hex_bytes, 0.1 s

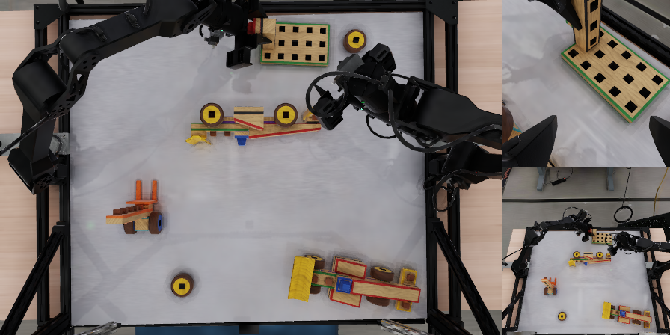R 161 732 187, -46 74 50, 72 -3 70, 65. L 35 785 297, 74 67 -2, -4 1 -100, 31. Camera 858, 0 100 0, 100 0 0

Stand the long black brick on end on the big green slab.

8008008008008008002C58177FD7F280D822809FFF
